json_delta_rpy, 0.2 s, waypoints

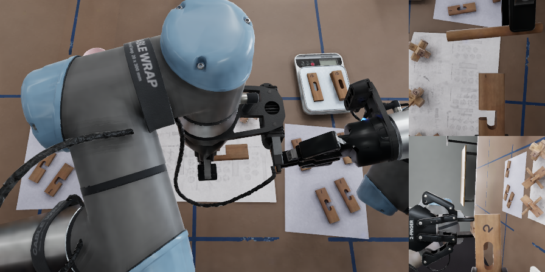R 324 -163 298, -14 95 -28, 4 -28 -96, 29. L 339 -29 295, 0 0 -100, -100 -6 0, 28. Camera 182 -25 809, 34 -1 -94, 0 -100 1

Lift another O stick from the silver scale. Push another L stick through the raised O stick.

{"right": {"position": {"x": -2.8, "y": 8.5, "z": -2.2}, "rotation": {"roll": 0.5, "pitch": 0.0, "yaw": 0.0}, "grip": 0.00}, "left": {"position": {"x": 3.0, "y": -23.8, "z": 4.9}, "rotation": {"roll": 0.0, "pitch": -0.1, "yaw": -4.4}, "grip": 0.00}}
